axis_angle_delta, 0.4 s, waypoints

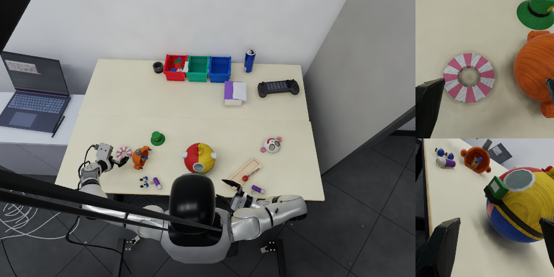R 172 -78 85, 45 89 -2, 73 -36 58, 64. L 315 370 91, 73 -28 -63, -33 -94 4, 83. Camera -110 -47 1058, 47 3 -88, 2 -100 -2

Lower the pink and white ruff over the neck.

left position: -0.2 1.0 -2.1; rotation: 0.16 0.11 0.98 6.4; gripper: 8.3
